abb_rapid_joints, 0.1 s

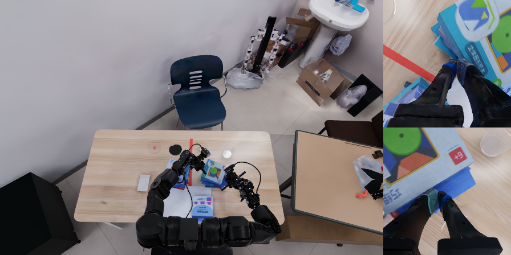R joints 8 51 -27 89 41 17 -35, 317 -185 123, 51 35 -79, 60 -80 3, 0. L joints -57 2 59 38 -53 -22 60, 371 -54 127, 7 -43 -90, -80 -57 20, 0. Camera -87 3 1370, 50 1 -86, 1 -100 0
T_ROB_R: MoveAbsJ [7.6,50.6,-26.7,88.6,41.0,17.3,-34.6], vmax, fine, tool0;
T_ROB_R: g_MoveTo 0.0;
T_ROB_L: MoveAbsJ [-56.8,1.8,59.3,37.8,-53.4,-22.4,59.5], vmax, fine, tool0;
T_ROB_L: g_MoveTo 0.0;

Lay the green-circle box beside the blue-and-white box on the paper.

T_ROB_R: MoveAbsJ [5.7,53.1,-24.7,96.6,45.0,16.3,-36.3], vmax, fine, tool0;
T_ROB_L: MoveAbsJ [-54.4,-3.5,58.3,52.9,-56.9,-16.4,64.8], vmax, fine, tool0;
